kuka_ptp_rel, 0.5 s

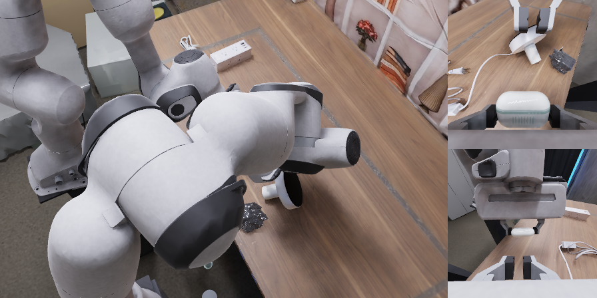R joints -7 16 19 -129 45 119 -93, 449 -44 164, -34 63 -70, 88 47 0, 11. L joints 39 19 -64 -156 -23 185 107, 410 43 117, 21 -36 -91, -87 -50 0, 60. Camera 140 -449 1004, 23 46 -86, 89 -46 0

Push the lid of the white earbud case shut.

R: PTP_REL {A1 -3.94, A2 -1.30, A3 -3.16, A4 0.65, A5 -3.57, A6 -5.08, A7 -2.85}
R: GRIP(78.0)
L: PTP_REL {A1 -32.56, A2 -6.43, A3 26.92, A4 2.50, A5 1.57, A6 -5.36, A7 -15.21}
L: GRIP(54.3)
